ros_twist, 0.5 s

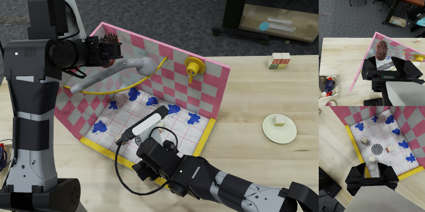R 257 110 74, 46 43 -78, 66 -75 -3, 52. L 452 226 350, 69 -13 -72, -7 -99 11, 73. Camera 8 7 843, 49 9 -87, 5 -100 -7

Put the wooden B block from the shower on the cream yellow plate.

right_twist: {linear: {x: 0.032, y: 0.032, z: -0.068}, angular: {x: -0.11, y: 0.08, z: -0.03}}
right_gripper: {position: 0.053}
left_twist: {linear: {x: 0.000, y: 0.000, z: 0.000}, angular: {x: 0.00, y: 0.00, z: 0.00}}
left_gripper: {position: 0.072}
